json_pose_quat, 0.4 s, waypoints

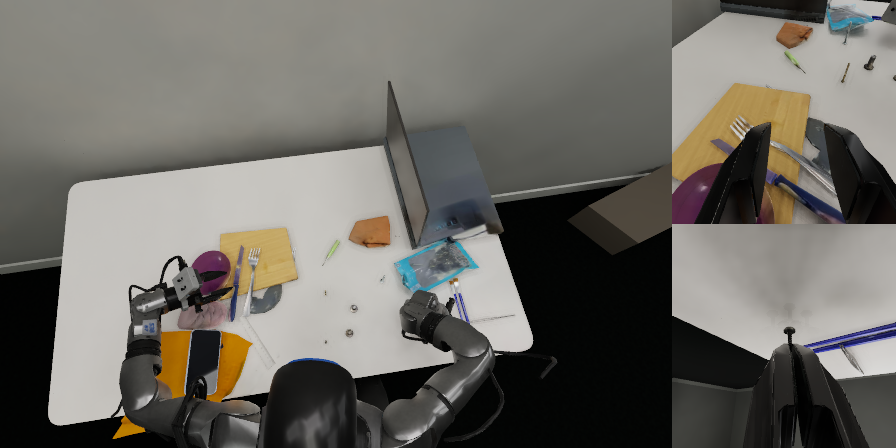R 203 -295 33, -23 -49 -84, 92 -40 -2, 1. L 286 235 134, 44 -82 -38, -88 -47 0, 34. Camera 77 -13 1020, 38 0 -93, 3 -100 1
{"right": {"position": [0.203, -0.295, 0.033], "rotation": [0.146, 0.801, 0.528, -0.240], "gripper": 0.001}, "left": {"position": [0.286, 0.235, 0.134], "rotation": [0.288, 0.712, -0.424, 0.479], "gripper": 0.034}}

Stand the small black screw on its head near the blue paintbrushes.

{"right": {"position": [0.210, -0.293, 0.022], "rotation": [0.153, 0.797, 0.536, -0.231], "gripper": 0.000}, "left": {"rotation": [0.291, 0.714, -0.422, 0.478], "gripper": 0.035}}
